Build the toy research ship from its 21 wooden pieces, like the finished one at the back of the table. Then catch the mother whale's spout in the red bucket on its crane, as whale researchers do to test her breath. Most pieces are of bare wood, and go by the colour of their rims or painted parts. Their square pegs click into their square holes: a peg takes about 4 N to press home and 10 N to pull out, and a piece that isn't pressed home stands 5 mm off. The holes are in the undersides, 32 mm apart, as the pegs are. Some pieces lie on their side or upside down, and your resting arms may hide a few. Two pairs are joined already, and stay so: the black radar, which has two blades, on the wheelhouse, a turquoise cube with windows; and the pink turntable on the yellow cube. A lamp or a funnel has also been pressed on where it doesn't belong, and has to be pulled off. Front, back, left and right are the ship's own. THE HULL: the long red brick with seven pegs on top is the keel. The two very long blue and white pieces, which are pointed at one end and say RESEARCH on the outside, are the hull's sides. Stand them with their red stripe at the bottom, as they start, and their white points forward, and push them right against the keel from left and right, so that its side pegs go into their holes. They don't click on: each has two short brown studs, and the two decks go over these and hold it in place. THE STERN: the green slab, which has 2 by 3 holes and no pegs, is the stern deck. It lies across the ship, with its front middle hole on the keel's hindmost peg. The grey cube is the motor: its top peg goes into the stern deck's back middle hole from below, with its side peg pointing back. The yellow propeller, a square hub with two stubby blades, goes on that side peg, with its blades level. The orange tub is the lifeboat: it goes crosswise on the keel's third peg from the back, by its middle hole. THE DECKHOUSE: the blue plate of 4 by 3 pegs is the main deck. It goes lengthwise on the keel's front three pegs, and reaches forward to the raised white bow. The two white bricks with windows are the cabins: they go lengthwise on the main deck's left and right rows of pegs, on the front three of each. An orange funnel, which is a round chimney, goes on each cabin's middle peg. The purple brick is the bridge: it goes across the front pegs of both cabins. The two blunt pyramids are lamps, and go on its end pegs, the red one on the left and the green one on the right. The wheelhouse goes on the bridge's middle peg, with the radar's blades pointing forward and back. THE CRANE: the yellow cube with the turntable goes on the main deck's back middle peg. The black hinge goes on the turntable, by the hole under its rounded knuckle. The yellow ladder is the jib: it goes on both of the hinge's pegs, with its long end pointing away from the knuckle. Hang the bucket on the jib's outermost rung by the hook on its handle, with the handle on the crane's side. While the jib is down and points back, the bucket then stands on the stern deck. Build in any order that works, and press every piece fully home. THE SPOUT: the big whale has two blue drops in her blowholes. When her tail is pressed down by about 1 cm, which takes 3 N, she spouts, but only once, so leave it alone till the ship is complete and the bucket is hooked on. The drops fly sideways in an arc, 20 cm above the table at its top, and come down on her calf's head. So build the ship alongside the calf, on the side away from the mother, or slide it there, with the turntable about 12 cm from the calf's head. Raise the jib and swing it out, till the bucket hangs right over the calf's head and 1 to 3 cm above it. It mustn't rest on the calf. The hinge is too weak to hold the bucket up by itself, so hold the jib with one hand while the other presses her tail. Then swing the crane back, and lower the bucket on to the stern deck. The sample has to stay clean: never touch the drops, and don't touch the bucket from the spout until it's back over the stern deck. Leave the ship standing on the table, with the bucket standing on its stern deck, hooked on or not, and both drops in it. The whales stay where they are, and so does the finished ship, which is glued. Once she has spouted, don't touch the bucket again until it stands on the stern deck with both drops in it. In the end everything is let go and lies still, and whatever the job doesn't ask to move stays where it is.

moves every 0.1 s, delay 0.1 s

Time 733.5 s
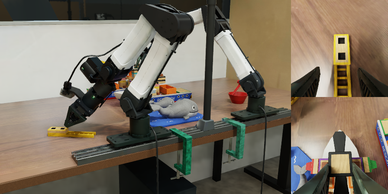C514 R493552588436571469457501590031 L438579490431572506512503599055

R500505500
R500505500
R500505500
R501505500
